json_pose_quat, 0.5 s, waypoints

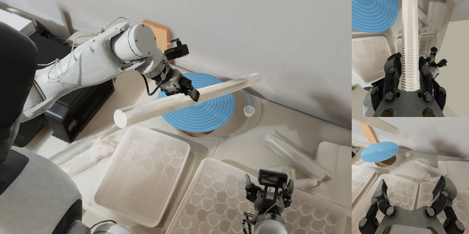R 439 -471 218, 94 24 -24, 24 -97 0, 120. L 510 -185 365, 22 -55 -80, 2 -82 57, 40. Camera -66 -405 1108, 54 25 -81, 41 -91 0
{"right": {"position": [0.439, -0.471, 0.218], "rotation": [0.076, -0.783, -0.096, -0.610], "gripper": 0.120}, "left": {"position": [0.510, -0.185, 0.365], "rotation": [0.296, 0.948, 0.042, 0.105], "gripper": 0.040}}

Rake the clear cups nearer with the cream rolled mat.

{"right": {"rotation": [0.076, -0.783, -0.096, -0.609]}, "left": {"position": [0.498, -0.294, 0.323], "rotation": [0.338, 0.922, 0.138, 0.126], "gripper": 0.000}}
